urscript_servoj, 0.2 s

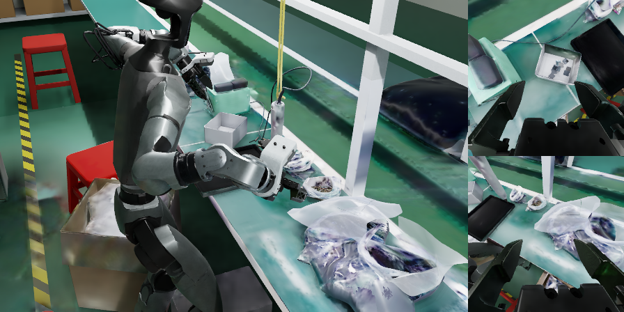R joints 23 -52 -61 -9 29 34 82, 172 -343 191, 67 42 -61, 49 -87 -5, 82. L joints 58 85 60 -15 -65 33 -39, 214 298 141, 51 -33 -80, -52 -85 2, 81. Camera -209 -1061 746, 30 80 -51, 93 -36 0
servoj([0.4059, -0.9066, -1.0571, -0.1584, 0.5017, 0.5969, 1.4266]) # right
rq_move(0) # right
servoj([1.0088, 1.4883, 1.0449, -0.2607, -1.1303, 0.5706, -0.6799]) # left
rq_move(2) # left

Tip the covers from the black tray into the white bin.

servoj([1.0056, 1.4885, 1.0464, -0.2556, -1.1220, 0.5583, -0.6819]) # left
rq_move(1) # left
